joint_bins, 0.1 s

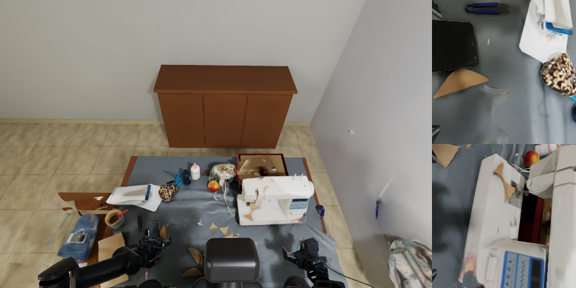R joints 53 -8 -40 -161 -20 53 32, 259 -324 166, 79 22 -57, 27 -96 0, 107. L joints 101 87 55 -137 91 7 48, 316 333 62, 60 7 -79, 0 -100 -8, 107. Camera -80 44 1269, 65 0 -76, 1 -100 1

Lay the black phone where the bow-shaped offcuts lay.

128 128 128 128 128 128 128 255 123 115 122 124 128 130 126 255
